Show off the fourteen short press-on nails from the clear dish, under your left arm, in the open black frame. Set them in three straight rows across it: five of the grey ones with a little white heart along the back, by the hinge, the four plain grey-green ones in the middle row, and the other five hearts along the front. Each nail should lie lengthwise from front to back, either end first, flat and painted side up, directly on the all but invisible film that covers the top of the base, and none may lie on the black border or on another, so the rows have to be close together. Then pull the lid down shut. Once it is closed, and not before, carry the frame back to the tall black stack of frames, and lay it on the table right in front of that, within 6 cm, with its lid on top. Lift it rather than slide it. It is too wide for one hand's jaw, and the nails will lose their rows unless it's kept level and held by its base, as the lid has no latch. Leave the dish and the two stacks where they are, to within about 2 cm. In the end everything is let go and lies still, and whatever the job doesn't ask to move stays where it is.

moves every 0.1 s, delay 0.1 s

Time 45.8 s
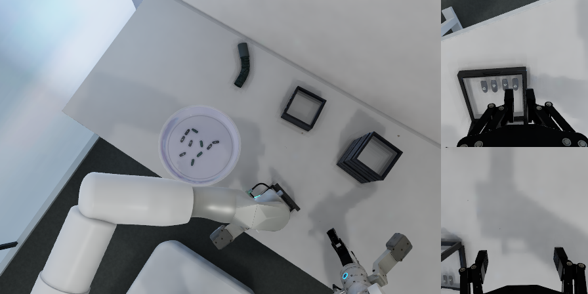C583 R576765225509592537563523426073e583710121 L522776248499600500438499578013e450680250

L479494517500501500500
L474494519500503500500
L470493524
L479495516500501500500
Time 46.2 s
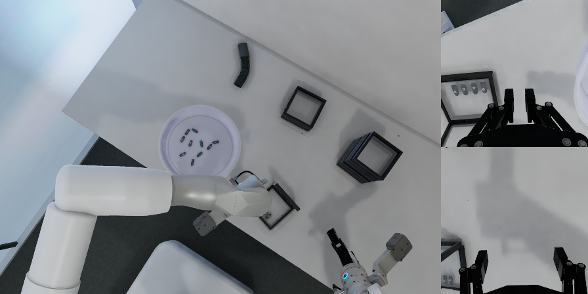C583 R576765225509592537563523426073e583710121 L512774255499600501440499580013e440678254

L479496516
L474496519500502499500
L469496524
L479497516500501500500
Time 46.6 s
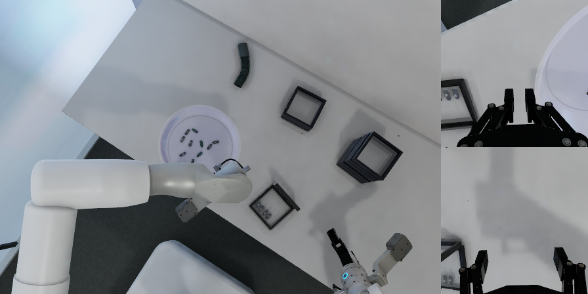C583 R576765225509592537563523426073e583710121 L502773263499600501442499582013e431677256

L480498516
L476499519500502499500
L470500523
L479501514499500500500e484497500
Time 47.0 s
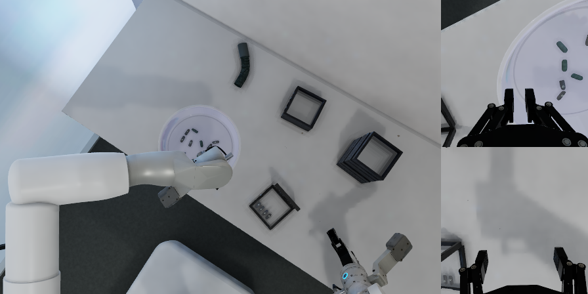C583 R576765225509592537563523426073e583710121 L493772270500600501445499583013e421678257

L480504514499501500500e486498499
L475505520501502500500
L470507522500501500500
L479506514
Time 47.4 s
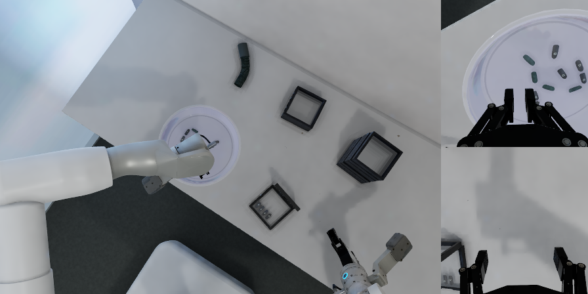C583 R576765225509592537563523426073e583710121 L483774277499600501448499585013e414679257

L485510510499500500500e493499499
L488512509e497496499
L487511510501501500500
L490509508
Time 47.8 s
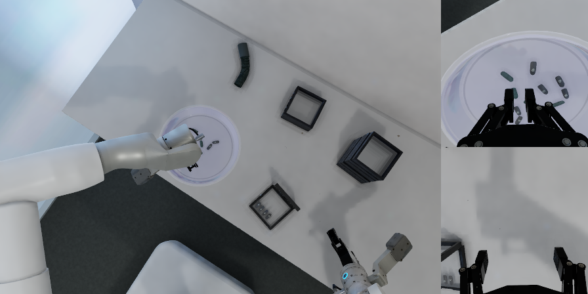C583 R576765225509592537563523426073e583710121 L477778281500600500449499586013e411680256

L492509505500501500500e501494500
L496505503e506487500
L497503504
L499504503
